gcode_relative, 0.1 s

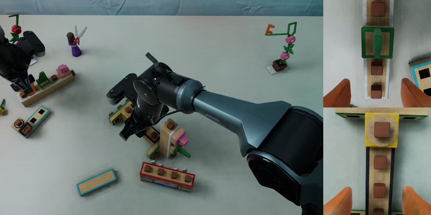R 295 18 62, 9 10 -99, 72 -69 -1, 53. L 413 343 72, 3 -1 -100, -79 -61 -2, 53. Camera -11 -3 706, 48 -3 -88, -2 -100 2

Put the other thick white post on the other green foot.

T1 G91 G1 X0.0 Y0.0 Z0.0 A0.0 B0.0 C0.0 S53.6
T2 G91 G1 X0.3 Y0.0 Z0.7 A0.0 B0.0 C0.0 S53.5
